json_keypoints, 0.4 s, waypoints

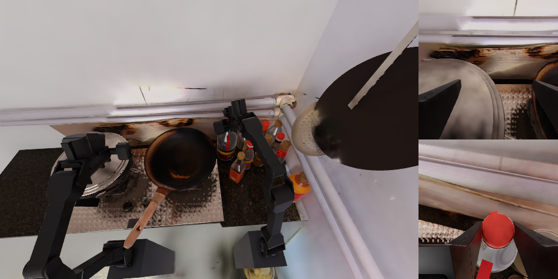R 514 -186 274, 71 18 -68, 24 -97 0, 31. L 357 307 358, 87 0 -49, 0 -100 0, 86. Camera -60 -62 885, 62 -3 -79, -6 -100 -2
{"right": {"points": [429.0, -207.4, 356.0, 508.3, -161.4, 274.5, 520.5, -210.4, 274.4]}, "left": {"points": [251.9, 306.7, 416.2, 356.5, 253.8, 357.4, 356.6, 359.8, 357.8]}}

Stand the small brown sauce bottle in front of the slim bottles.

{"right": {"points": [429.9, -207.8, 353.9, 502.7, -135.7, 272.5, 527.9, -237.0, 272.3]}, "left": {"points": [251.9, 306.7, 416.0, 356.6, 253.9, 357.2, 356.7, 359.8, 357.6]}}
